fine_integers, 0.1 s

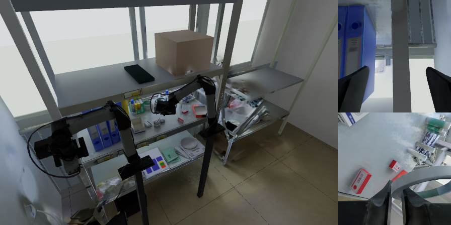R 270 -122 113, 70 -31 -64, 58 -27 77, 13. L 112 597 233, 48 2 -87, 1 100 2, 87. Camera -678 503 901, 69 -43 -58, -53 -85 0
26960,-12200,11273,19708,12703,6017,1324,11231,59722,23286,184,26355,270,8700

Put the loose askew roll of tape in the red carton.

26665,-15337,10762,19123,14150,4885,0,11239,59710,23309,184,26348,269,8700
